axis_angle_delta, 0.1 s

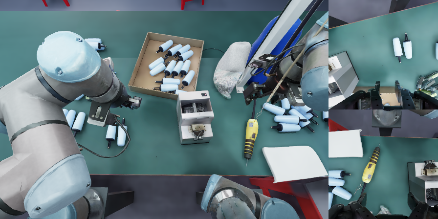R 356 -324 254, 0 1 -100, -2 100 1, 84. L 333 132 273, 23 -6 -97, 23 97 -1, 33. Camera 86 0 757, 43 1 -90, 1 -100 -1

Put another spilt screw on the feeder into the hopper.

right position: -1.5 -6.0 0.8; rotation: -0.02 -0.01 -1.00 1.1; gripper: 8.7
left position: -2.0 -9.2 -5.7; rotation: 0.23 0.71 -0.66 9.0; gripper: 1.3
